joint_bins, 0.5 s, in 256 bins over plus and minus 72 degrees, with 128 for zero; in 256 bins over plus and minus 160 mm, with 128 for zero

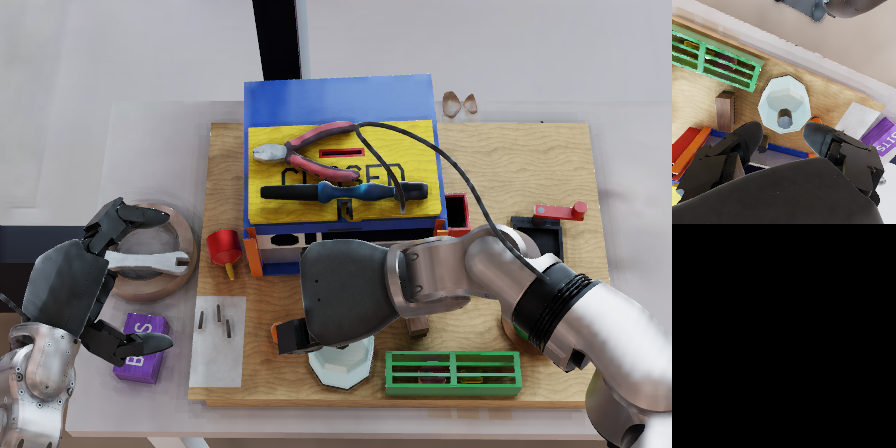R joints -73 -33 72 23 -42 -47 -7, 281 19 122, 10 4 -99, -40 92 0, 39, tips -12 53 128, -14 100 125, -47 34 57. L joints -2 47 -1 -6 -2 4 -4, 313 181 148, 24 -88 -41, 92 7 38, 95, tips 36 23 118, 36 134 125, 51 33 44. Camera 3 2 892, 45 3 -89, 4 -100 -1

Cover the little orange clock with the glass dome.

131 130 129 131 123 129 123 95 128 128 128 128 128 128 128 128 128 128 128 128 128 128 128 128 255 128 128 128 128 128 128 128 128 128
